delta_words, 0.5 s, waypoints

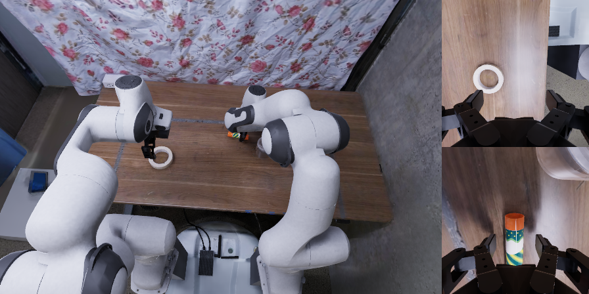R 113 1090 710, -10 99 1, -20 -1 -98, 54. L -236 832 487, 1 100 -2, -8 -2 -100, 85. Camera 1124, 0 86 50, 100 -1 0

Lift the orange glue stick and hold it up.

R left 2 down 14 away 2 ccw 1 close 52
